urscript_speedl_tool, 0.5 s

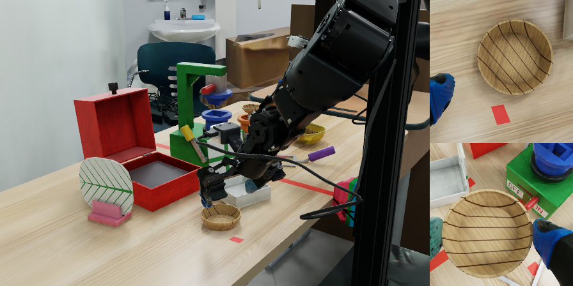R 159 285 1098, -78 57 -24, -29 1 96, 64. L 22 401 811, -35 82 45, 80 1 60, 94. Camera 470, 0 34 94, 100 1 0

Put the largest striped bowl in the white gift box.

speedl(in_tool([0.000, 0.000, 0.000, 0.00, 0.00, 0.00]), a=5) # right
rq_move(102) # right
speedl(in_tool([-0.006, -0.001, 0.071, 0.00, 0.00, 0.00]), a=5) # left
rq_move(1) # left
